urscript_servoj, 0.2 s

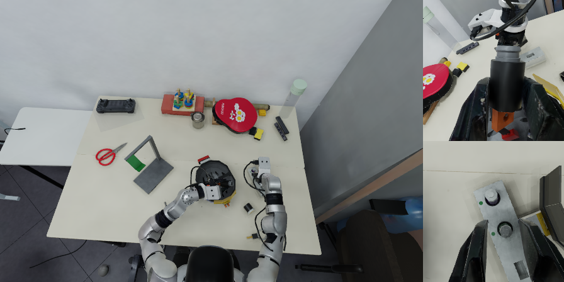R joints -80 -34 38 60 58 62 2, 448 -194 69, 52 8 -85, 9 -99 -4, 29. L joints -52 39 -31 -16 -20 32 -33, 346 -33 189, 44 -85 -28, -83 -27 -49, 28. Camera 46 19 1061, 49 2 -87, 7 -100 2
servoj([-1.3981, -0.5999, 0.6579, 1.0546, 1.0075, 1.0835, 0.0430]) # right
rq_move(165) # right
servoj([-0.9007, 0.6749, -0.5356, -0.2807, -0.3487, 0.5518, -0.5710]) # left
rq_move(169) # left

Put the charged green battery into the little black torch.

servoj([-1.3410, -0.6189, 0.6447, 0.9964, 1.0177, 1.0794, 0.0203]) # right
rq_move(163) # right
rq_move(212) # left
